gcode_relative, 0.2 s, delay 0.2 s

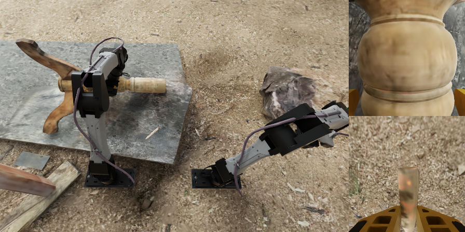R 144 -585 87, 1 -3 -100, -98 18 -2, 13. L 449 296 90, 9 52 -85, 98 9 16, 94. Camera -157 -47 838, 49 0 -87, 1 -100 0

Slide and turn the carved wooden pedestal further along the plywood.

T1 G91 G1 X15.1 Y54.6 Z4.0 A0.0 B0.2 C4.7 S7.4
T2 G91 G1 X-0.2 Y-0.4 Z0.5 A0.1 B-0.3 C0.2 S93.7
